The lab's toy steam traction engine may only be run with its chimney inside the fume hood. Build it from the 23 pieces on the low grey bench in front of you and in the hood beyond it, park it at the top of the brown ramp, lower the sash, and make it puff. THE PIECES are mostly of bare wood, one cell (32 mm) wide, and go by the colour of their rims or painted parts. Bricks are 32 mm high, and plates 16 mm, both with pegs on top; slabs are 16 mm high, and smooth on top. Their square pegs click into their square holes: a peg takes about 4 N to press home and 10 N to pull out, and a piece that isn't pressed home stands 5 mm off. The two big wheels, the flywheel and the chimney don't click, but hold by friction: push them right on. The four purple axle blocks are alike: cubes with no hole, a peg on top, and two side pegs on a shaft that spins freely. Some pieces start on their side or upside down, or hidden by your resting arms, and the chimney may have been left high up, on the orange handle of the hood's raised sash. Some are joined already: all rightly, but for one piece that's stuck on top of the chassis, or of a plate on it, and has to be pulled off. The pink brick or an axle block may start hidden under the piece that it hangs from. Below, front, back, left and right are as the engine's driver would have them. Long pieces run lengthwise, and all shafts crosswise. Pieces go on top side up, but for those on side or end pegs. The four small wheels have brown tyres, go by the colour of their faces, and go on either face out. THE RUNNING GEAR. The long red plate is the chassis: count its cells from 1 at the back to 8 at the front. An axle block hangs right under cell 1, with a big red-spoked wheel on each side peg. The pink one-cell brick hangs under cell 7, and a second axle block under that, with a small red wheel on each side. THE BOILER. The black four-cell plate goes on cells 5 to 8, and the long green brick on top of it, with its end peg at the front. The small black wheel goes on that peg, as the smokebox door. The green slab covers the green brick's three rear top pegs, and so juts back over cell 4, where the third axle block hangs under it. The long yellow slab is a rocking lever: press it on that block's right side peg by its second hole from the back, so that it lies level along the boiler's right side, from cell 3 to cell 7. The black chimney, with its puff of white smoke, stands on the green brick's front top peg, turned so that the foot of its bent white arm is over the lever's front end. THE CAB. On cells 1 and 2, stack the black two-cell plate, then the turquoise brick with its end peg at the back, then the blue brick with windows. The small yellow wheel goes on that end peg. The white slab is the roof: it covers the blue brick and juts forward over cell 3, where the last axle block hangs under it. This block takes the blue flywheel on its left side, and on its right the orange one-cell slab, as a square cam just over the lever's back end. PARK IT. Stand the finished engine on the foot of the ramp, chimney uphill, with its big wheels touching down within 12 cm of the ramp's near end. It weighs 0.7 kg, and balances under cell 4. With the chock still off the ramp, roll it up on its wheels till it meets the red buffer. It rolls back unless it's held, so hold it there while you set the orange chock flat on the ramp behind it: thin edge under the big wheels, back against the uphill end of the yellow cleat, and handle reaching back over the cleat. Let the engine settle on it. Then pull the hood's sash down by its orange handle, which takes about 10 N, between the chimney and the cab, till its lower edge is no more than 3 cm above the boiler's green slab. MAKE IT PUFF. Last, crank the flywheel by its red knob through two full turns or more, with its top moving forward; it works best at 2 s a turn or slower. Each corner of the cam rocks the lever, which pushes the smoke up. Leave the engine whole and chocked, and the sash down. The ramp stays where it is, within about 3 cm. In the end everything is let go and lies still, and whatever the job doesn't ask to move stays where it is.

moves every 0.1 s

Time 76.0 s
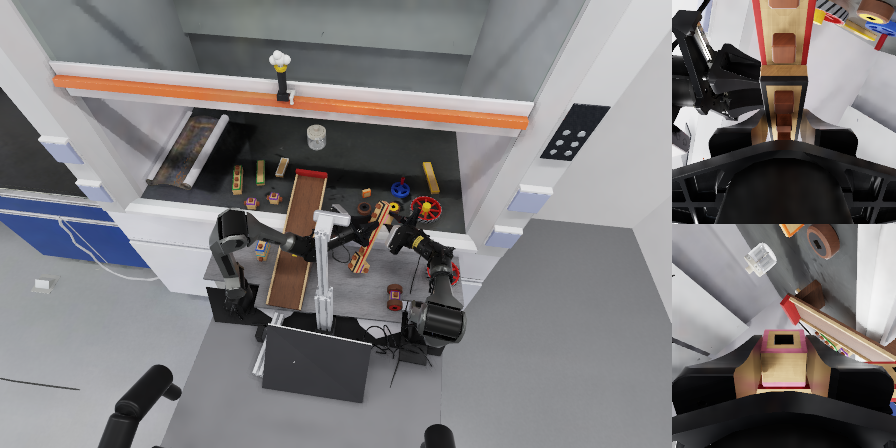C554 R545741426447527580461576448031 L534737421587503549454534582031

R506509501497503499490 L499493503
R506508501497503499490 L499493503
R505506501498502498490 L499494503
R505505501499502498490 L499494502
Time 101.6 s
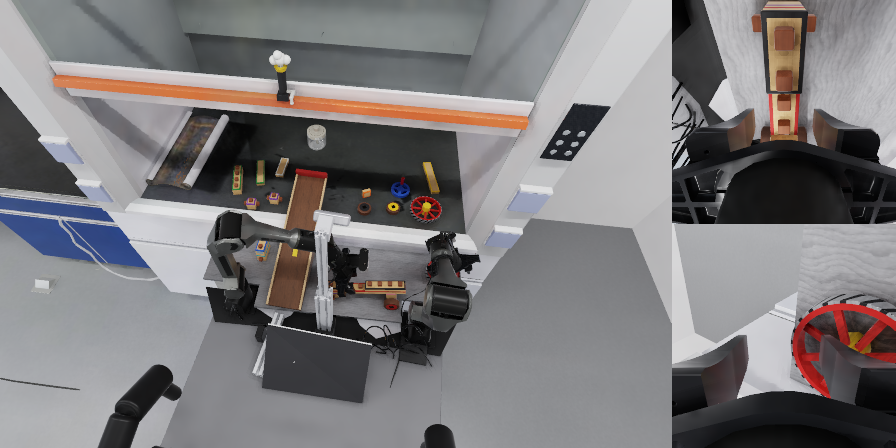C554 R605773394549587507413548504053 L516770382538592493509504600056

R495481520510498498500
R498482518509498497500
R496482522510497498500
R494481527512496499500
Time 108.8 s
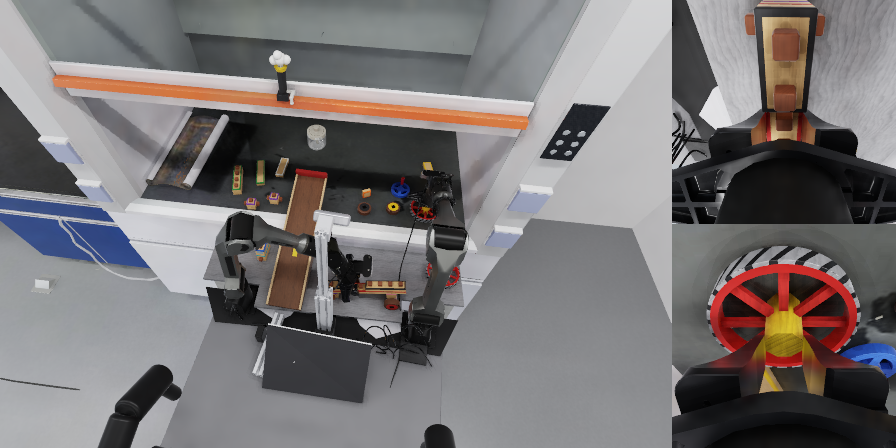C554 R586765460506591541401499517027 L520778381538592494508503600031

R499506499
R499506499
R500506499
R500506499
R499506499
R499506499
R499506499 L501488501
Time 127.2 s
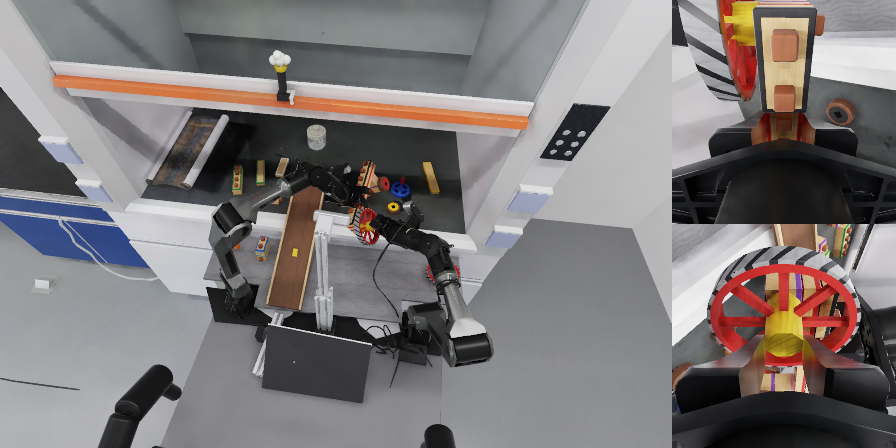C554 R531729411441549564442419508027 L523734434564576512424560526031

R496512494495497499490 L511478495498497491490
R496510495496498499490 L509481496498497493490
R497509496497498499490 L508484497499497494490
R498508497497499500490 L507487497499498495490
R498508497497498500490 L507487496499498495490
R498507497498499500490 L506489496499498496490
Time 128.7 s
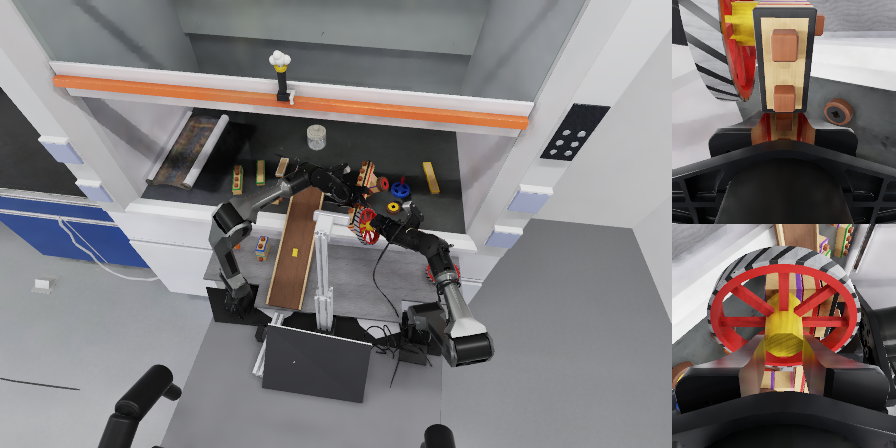C554 R531729411441549564441419508027 L523735435563576513424560524031

R499503499 L503495498
R499502499 L503495498
R499502499 L503495498
R499502499 L502495498
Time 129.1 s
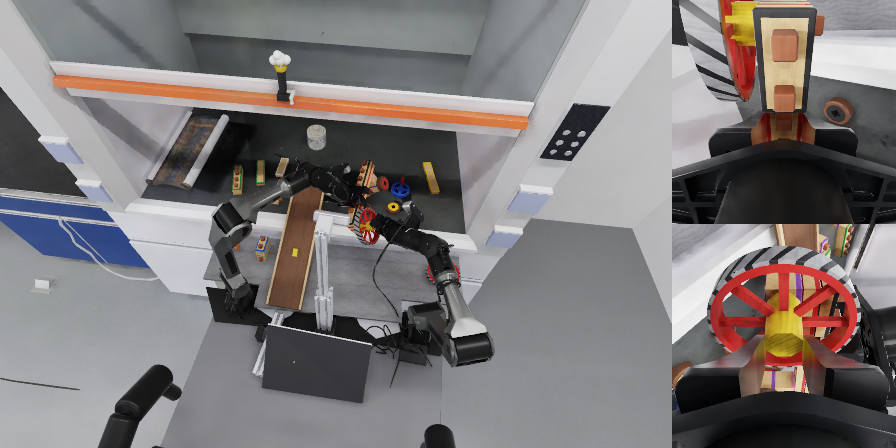C554 R531729411441549564441419508027 L523734435563576513423559525031

R499502498 L502496498
R499502498 L502496498
R499502499 L502496498
R499502499 L502496499
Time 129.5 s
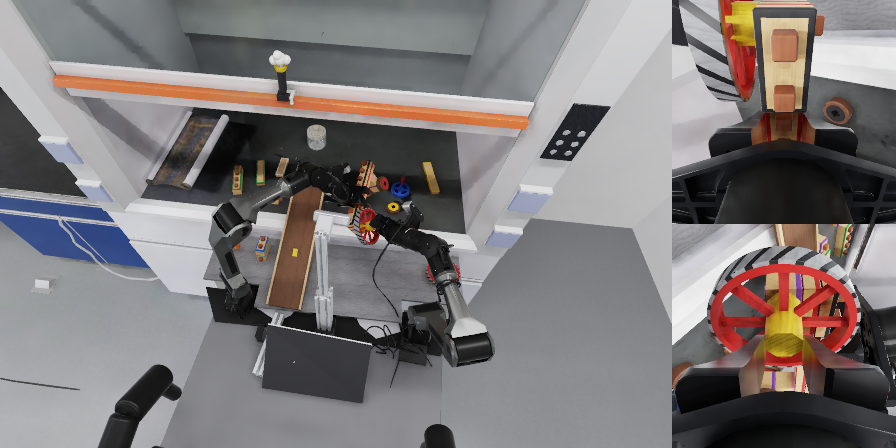C554 R531729411441549564442419508027 L523734435563577513423559525031

R500502499 L501497500
L501497500
R500502499 L501497500
L502497499
L501497499
L501497500
L501498500
L501498500
L501498500
L501498500
L501498500
L501498500
L501498500
L501498500
hold
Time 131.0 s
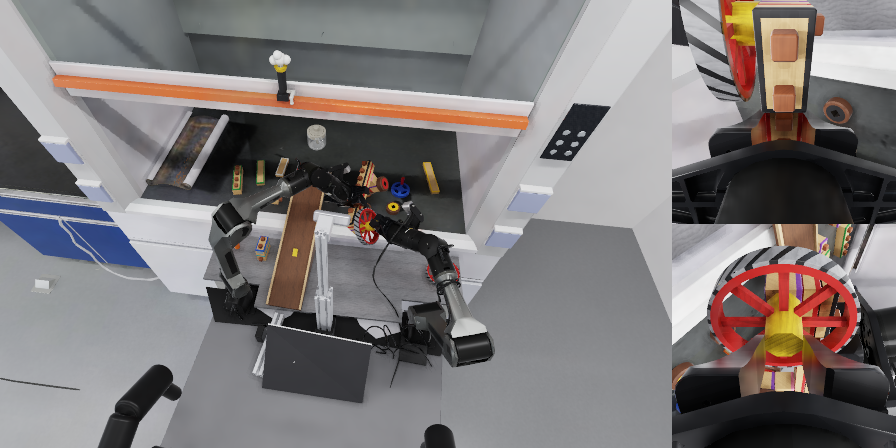C554 R531730411441549564442419508027 L523734435563577513423559525031

R499501499499500500524
R499501499499500500524
R500499500500500500516
R503493505503502500500 L496506498501503503490
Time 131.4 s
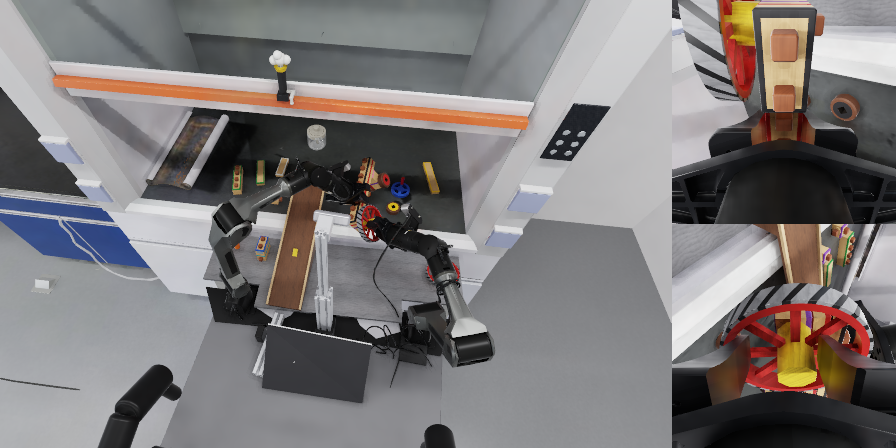C554 R530732410440551561441420509050 L524732435566574514425562523031

R503493505503502500500 L495507498500503503490
R502493505503502500500 L496507498500503503490
R502494504503502500500 L496507497500502503490
R507490500503502500500 L497506497500501503490
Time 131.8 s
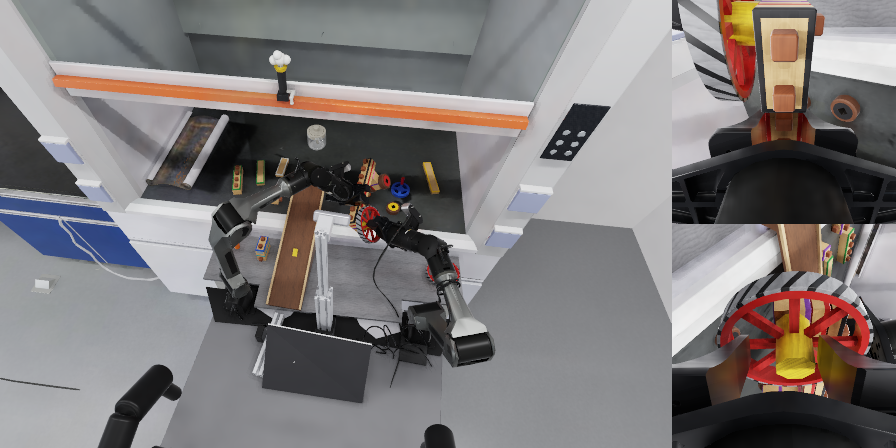C554 R531731410441550563441420509050 L524733435565574513425562524031

R511487495 L497505498
R514487489 L497503500
R514485482 L498502501
R511486479 L499507496503506504490
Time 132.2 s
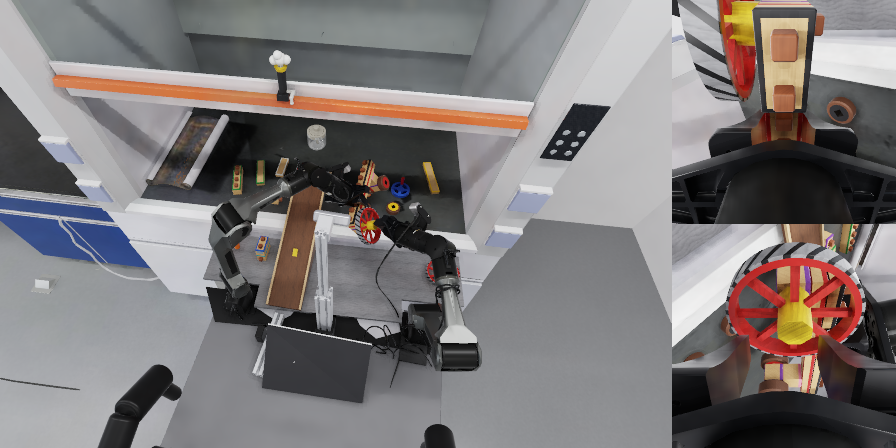C554 R537727408443551565440420510050 L523734434564576513424560525031

R509486479 L500512491507512508490
R514497494499504501500 L502516486509517509490
R520507509498511500500 L504518483510519509490
R515508512498510501500 L505515488507514507490
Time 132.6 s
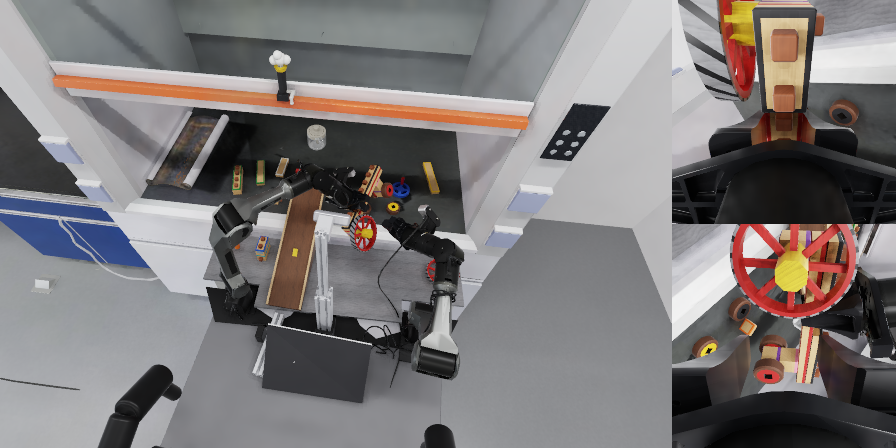C554 R542725406448550569440421513050 L523736431560579510426552543031

R521512516498514500500 L504516487506514507490
R527516519498517500500 L504518486506515508490
R522514516498514500500 L503515489505513507490
R525514517499515500500 L503516487506514507490
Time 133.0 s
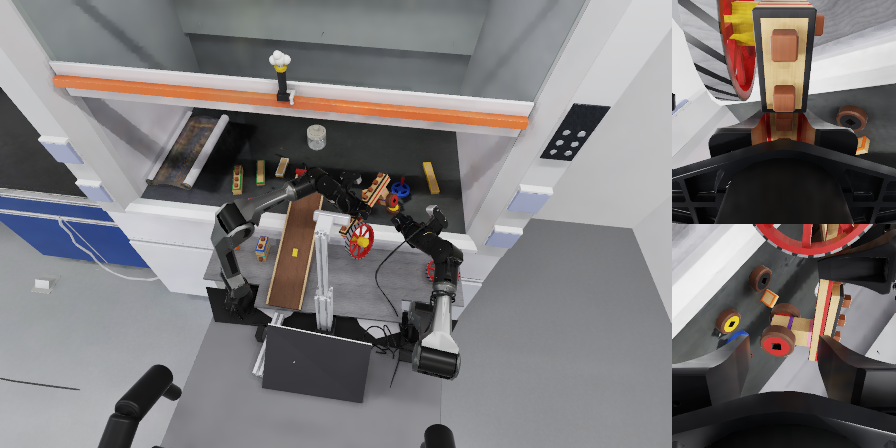C554 R550728411462551577441422522050 L524740427557582506430544557031

R530514519500517499500 L503517486507516507490
R524512516500514499500 L503514488505513506490
R528511517502515498500 L502517486505515507490
R533510519504517497500 L501519485506517508490
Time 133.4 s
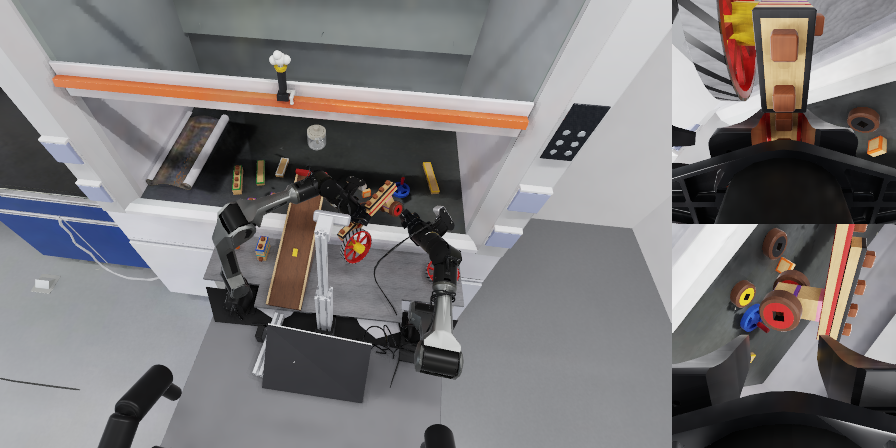C554 R558730416475549583444422529050 L524742423553584504438536570031

R539507521507520496500 L501520482507520509490
R542504521509521495500 L501521481507521510490
R540498520512519494500 L500521480507521510490
R538493520515518493500 L499520481507522509490
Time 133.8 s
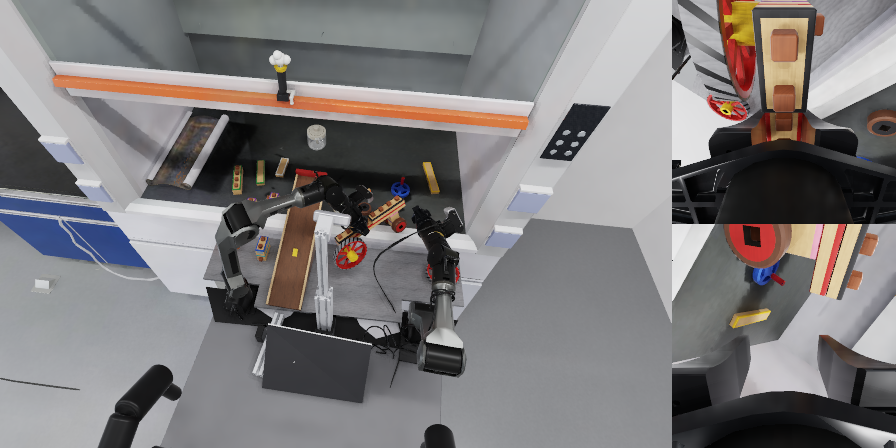C554 R570731423496541591449421534050 L525747417547588500454525585031

R531486518518514493500 L499518481507522508490
R526480517520512492500 L498519481507522508490
R517475514522508492500 L497519481507522509490
R510471512524505493500 L496520481507522510490
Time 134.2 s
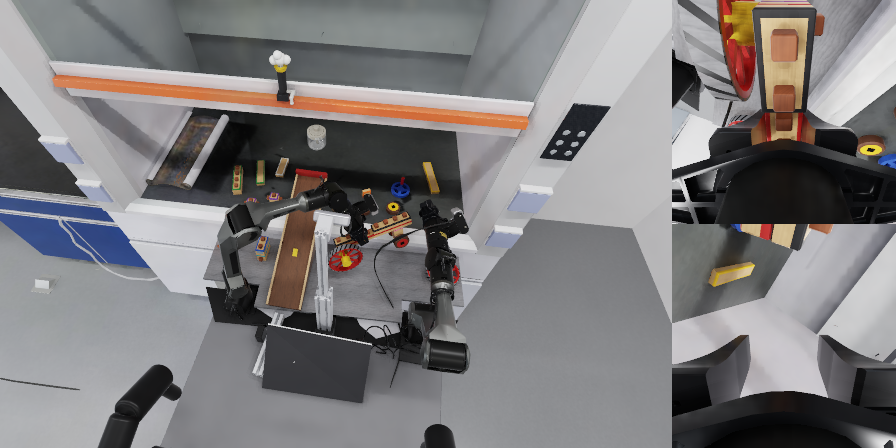C554 R577727427509522597449417524050 L525750412541591497475515596031

R500470509524500493500 L494521481506522510490
R494469507524497493500 L494520481506523510490
R493476504517496494500 L494519481506523509490
R493484503511496495500 L493519481505523510490
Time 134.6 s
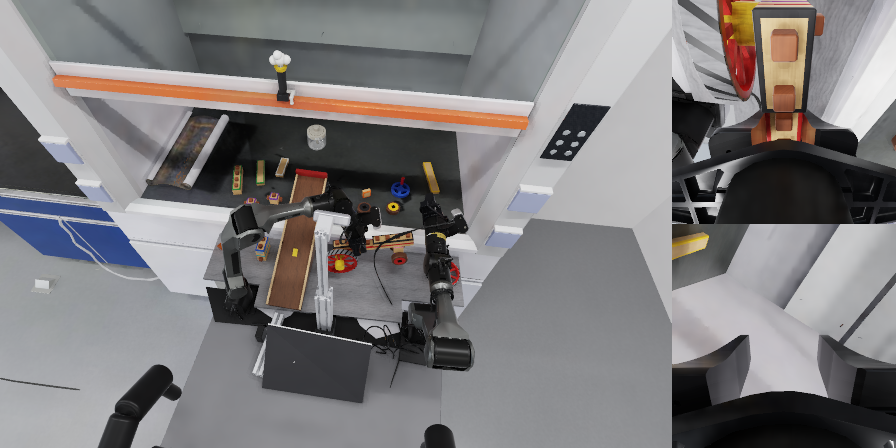C554 R576720429509503600448415507050 L524755407534594495499506600031

R495491502506498495500 L491519482505522510490
R498494501504499495500 L490520482505522510490
R499494501504499495500 L488524484503519510490
R499494501504499496500 L487526486502515511490
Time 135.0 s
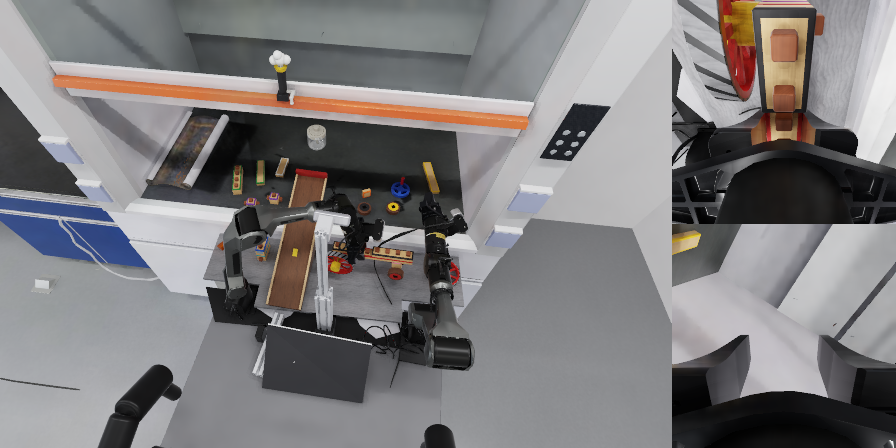C554 R576719430508500600446416504050 L524758402529596493521500598031

R498495501503499496500 L486528489501512511490
R500497500 L487524491500508510490
L488522493499505508490
L490520495499503507490
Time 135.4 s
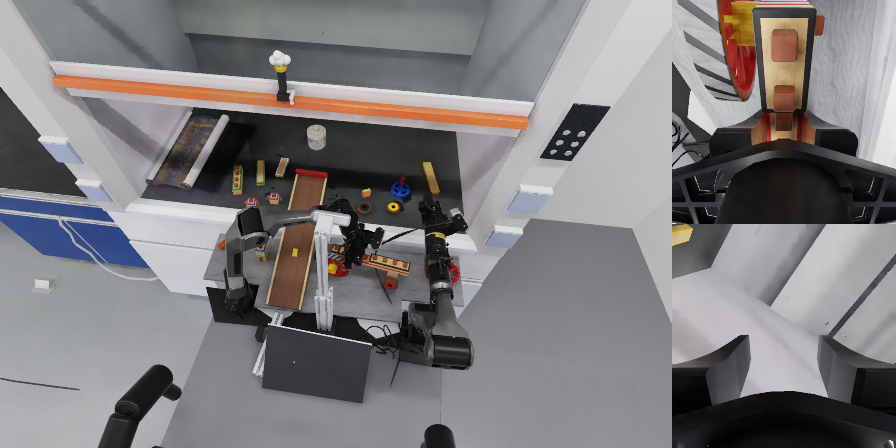C554 R575718430508498600444417502050 L522763400524597492529500596031

L491519496499501506490
L492519496499501506490
L492519496499501506490
L492519496499501506490
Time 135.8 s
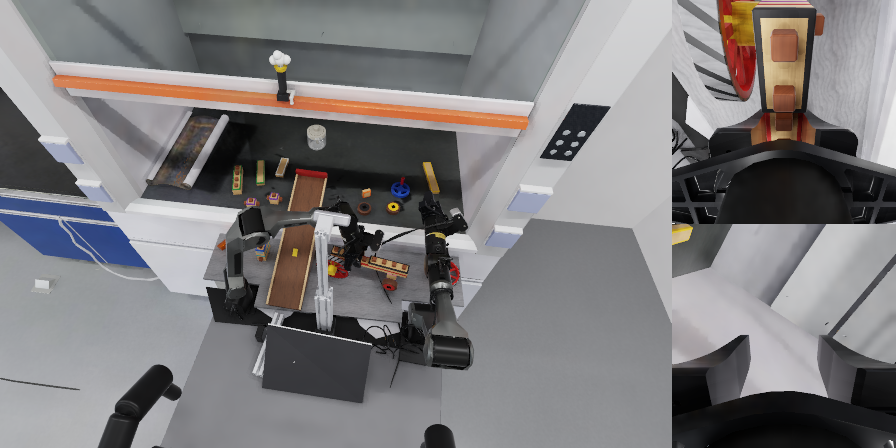C554 R576718430508498600444417502050 L522766400523597493530500596031

L492516496498501506490
L492513496498501506490
L492511496498501506490
L492510496498500505490
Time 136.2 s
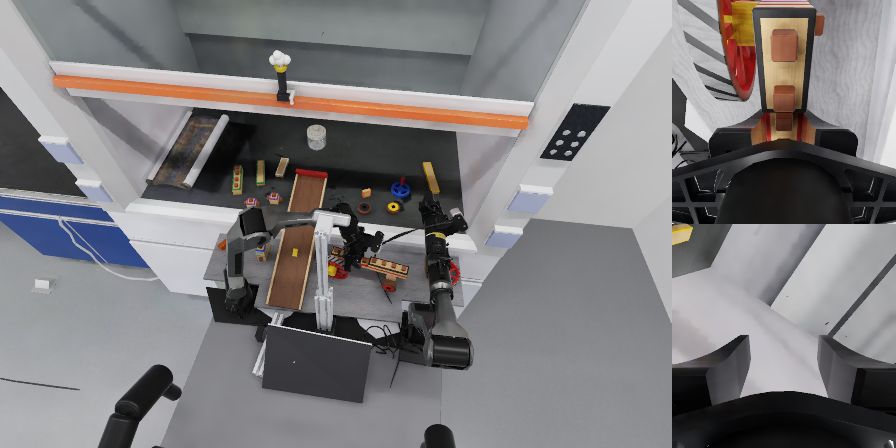C554 R576718430508498600444417502050 L522767401523597493530500595031

L492510496498500505490
L492510496498500505490
L493508496499500505490
L494505496499500504490
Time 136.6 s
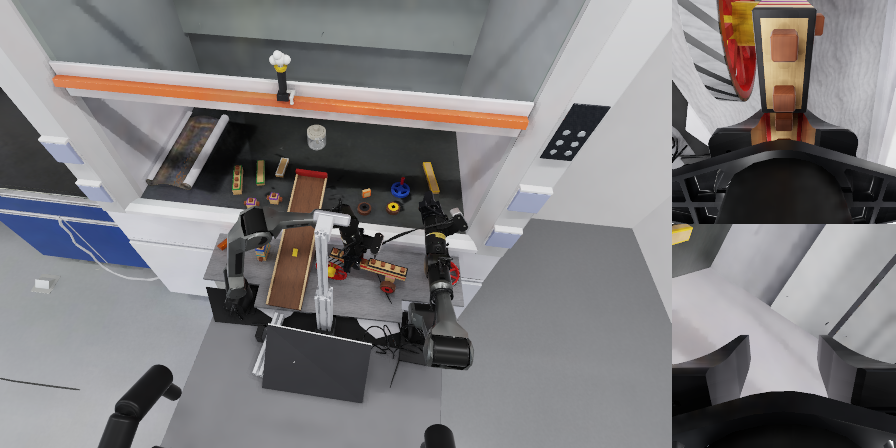C554 R576718430508498600444417502050 L521769400520598492530502595031

L495503497
L496502499
L497501500
hold
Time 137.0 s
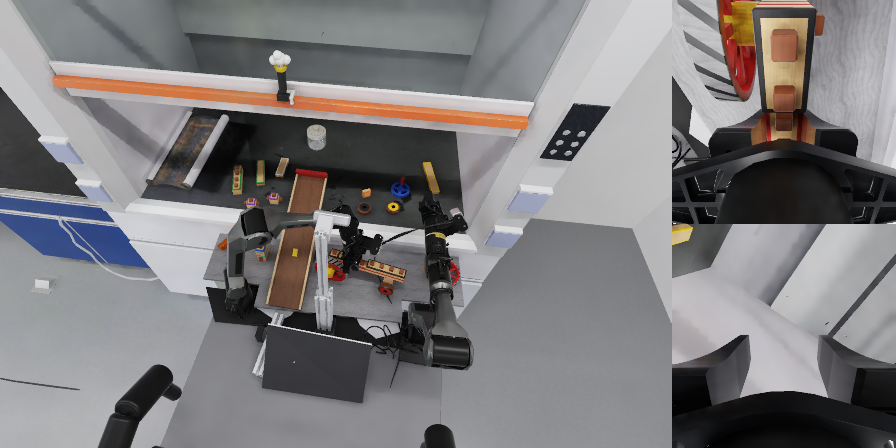C554 R576718430508498600444417502050 L520770399519598491530503595031

hold
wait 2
L500503500
L500506500
L500507500
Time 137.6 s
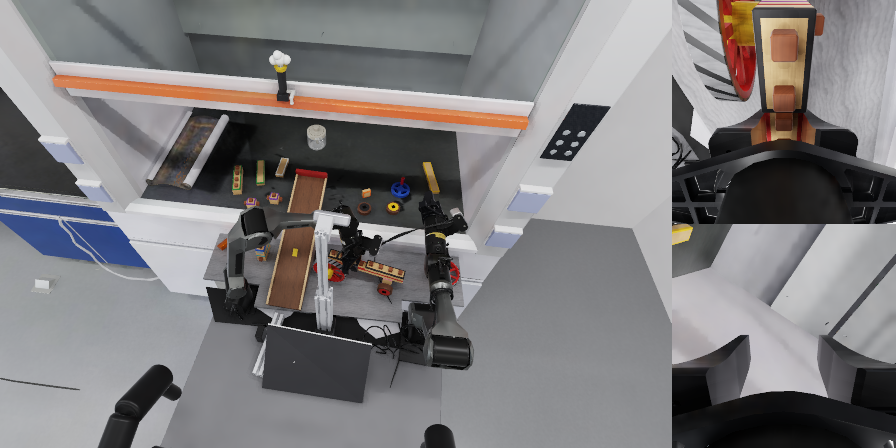C554 R576718430508498600444417502050 L519771399517598491530504595031

L502508500
L503508501
L504507501
L504506501
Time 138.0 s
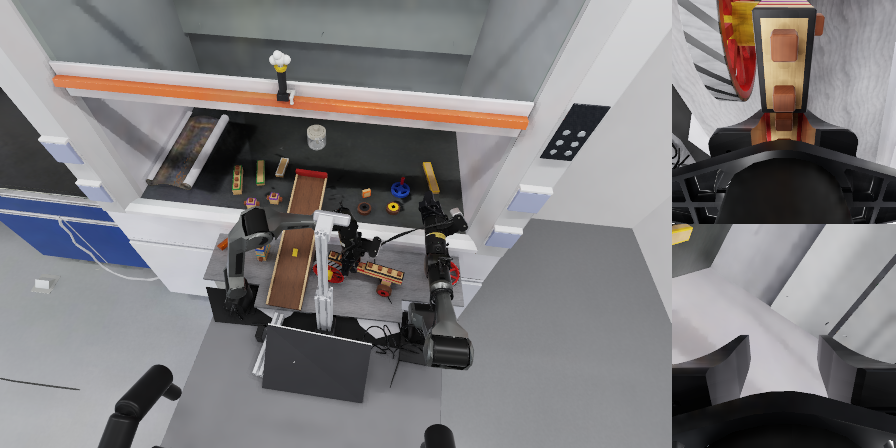C554 R576718430508498600444417502050 L519773399517598491530504595031

L504504500
L503503500
L503503500
L502502500
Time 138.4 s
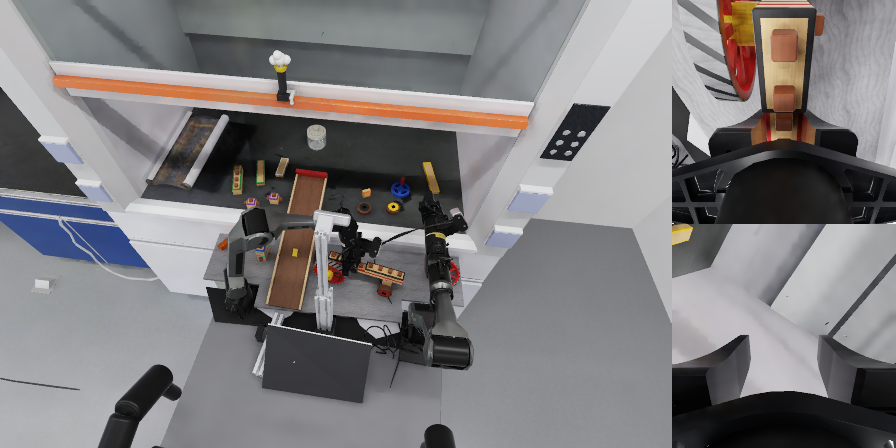C554 R576718430508498600444417502050 L519773399518598491530503595031

L502502500
L502503501
L502502501
L501502500
hold
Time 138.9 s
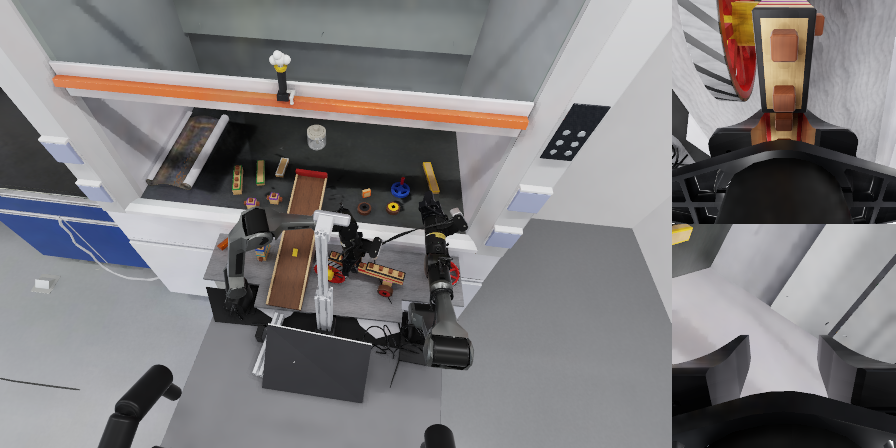C554 R576718430508498600444417502050 L520773399519598491531502595031

hold
hold
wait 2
L500501500499500501522
L500501500500500501522
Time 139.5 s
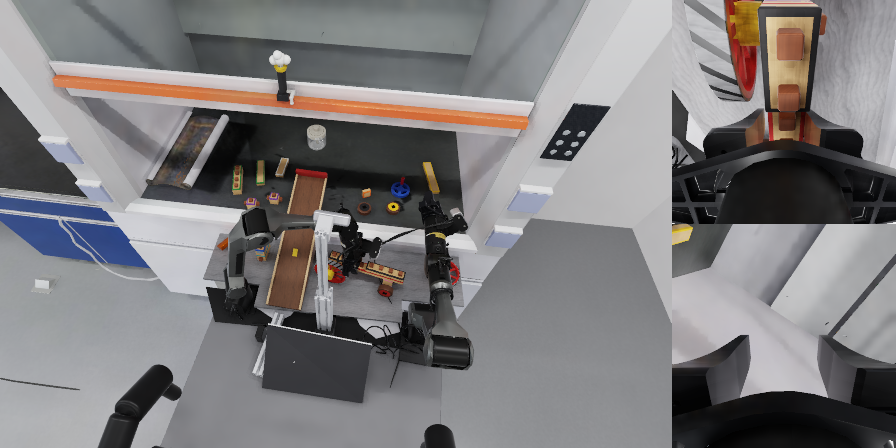C554 R576718430508498600444417502050 L520774399518598491531503595044

L500501500500500501515
L500499500
hold
hold
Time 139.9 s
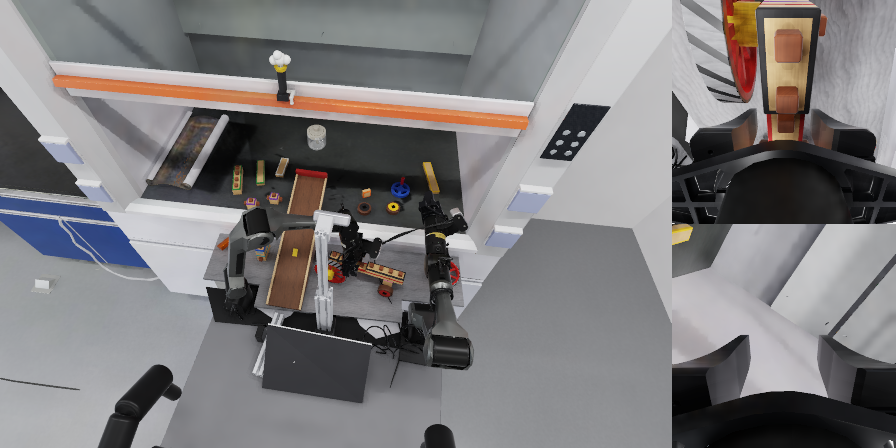C554 R576718430508498600444417502050 L520774399518598491530503595052

hold
R506510501494503496500 L498490501
R513519501488505492500 L496482501
R518527500483506489500 L495473502
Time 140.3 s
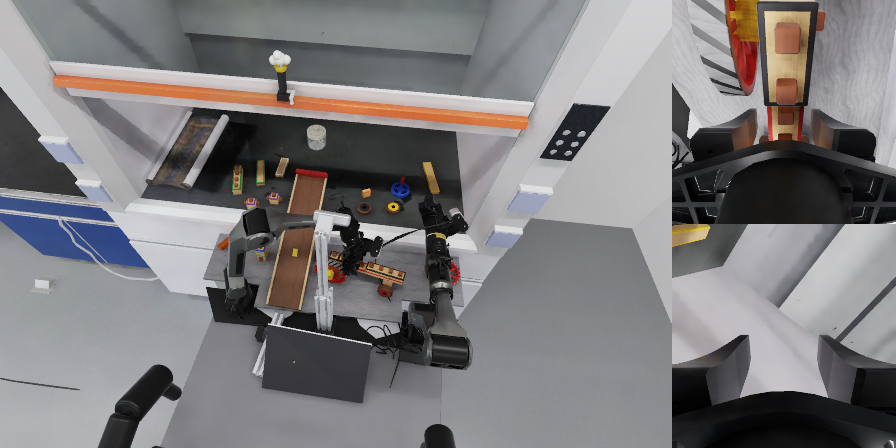C554 R578722430511505599439421511050 L520771399518598491531503595052

R520529499482506489500 L494465502
R519529497481505488500 L495472502
R518529496481504487500 L496483502
R518528494480503488500 L497493502
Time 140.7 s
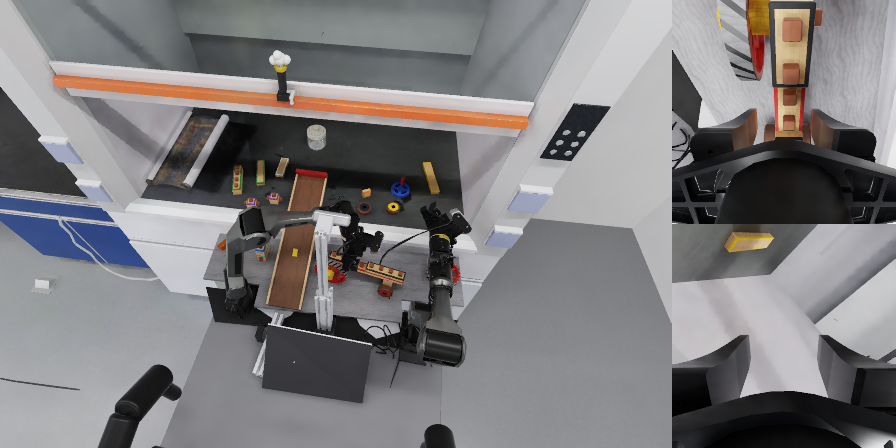C554 R584733428518525595432433530050 L520764399518598490531504595052

R517528492480503488500 L497496502
R517528490479502489500 L498496503
R516529488478501489500 L498496503
R514528485478499490500 L498497502
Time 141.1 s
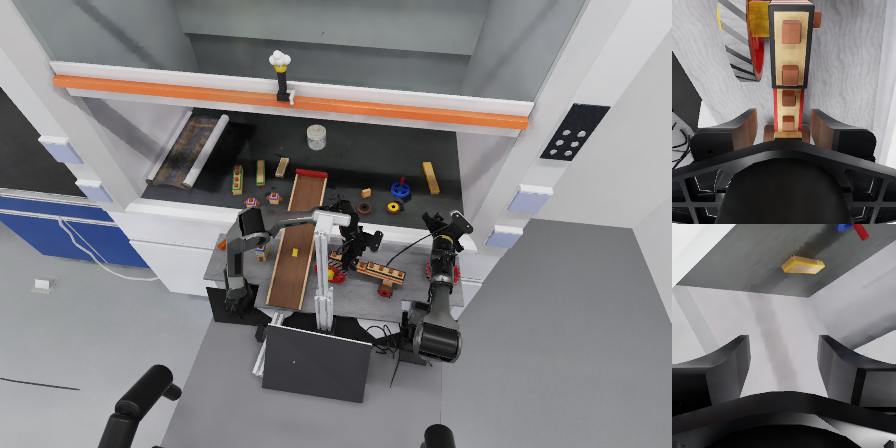C554 R590743425525544587425452546050 L519764399517598491531504595052

R513528483478498491500 L499497501
R511528481477498494500
R509528480477497496500
R507528477477496496500
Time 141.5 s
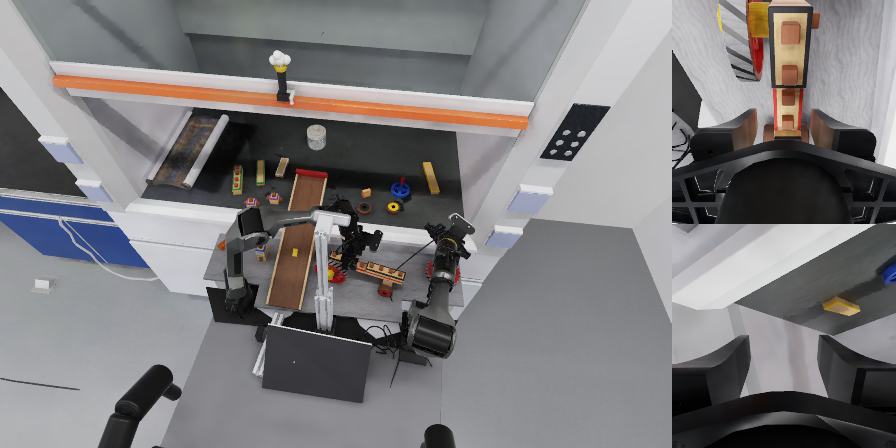C554 R594752418528561574420472553050 L519763399518598491531503595052

R504528476477495497500
R502527474477495499500
R501526472476494500500
R498525469476493501500
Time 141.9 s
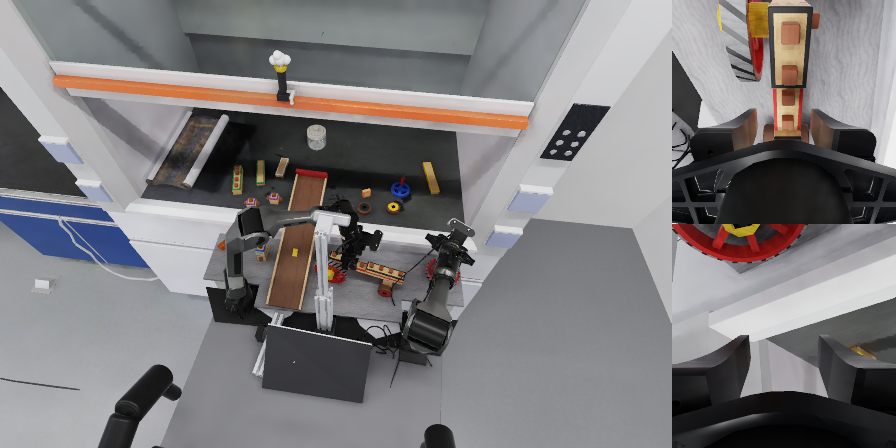C554 R596760410527576559416488554050 L519763399518598491531503595052

R495524468476492503500
R493523469477492505500
R492521472480492506500
R490519476483493506500
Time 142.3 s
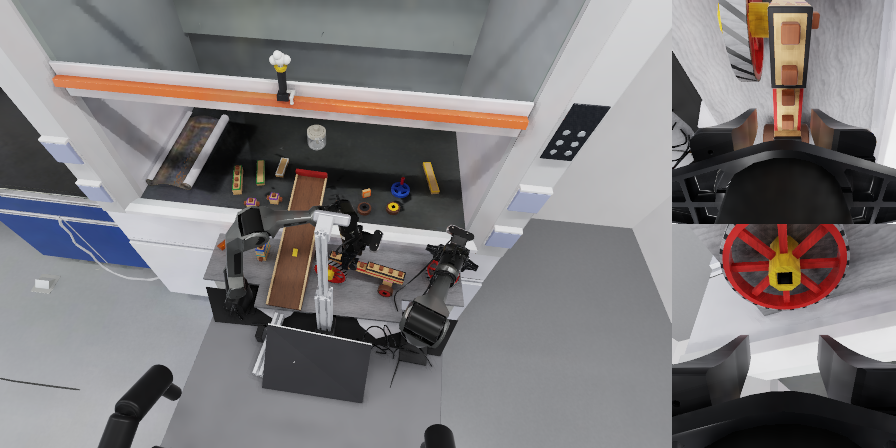C554 R597766402522587543412499548050 L519763399518598491531503595052

R490514483488495506500
R491514489491497506500
R492515492493499505500
R492515494495499505500
